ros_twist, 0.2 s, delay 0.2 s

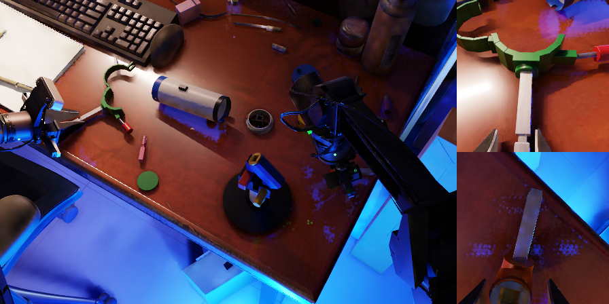R 425 -178 43, 6 -26 -96, -97 -23 1, 44. L 551 354 14, 47 -73 -50, -84 -54 0, 27. Camera 2 -4 879, 48 4 -88, 2 -100 -3

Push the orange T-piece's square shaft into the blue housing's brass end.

right_twist: {linear: {x: 0.002, y: -0.008, z: -0.022}, angular: {x: 0.00, y: 0.00, z: 0.00}}
right_gripper: {position: 0.045}
left_twist: {linear: {x: 0.002, y: -0.002, z: 0.000}, angular: {x: 0.02, y: -0.01, z: -0.02}}
left_gripper: {position: 0.028}
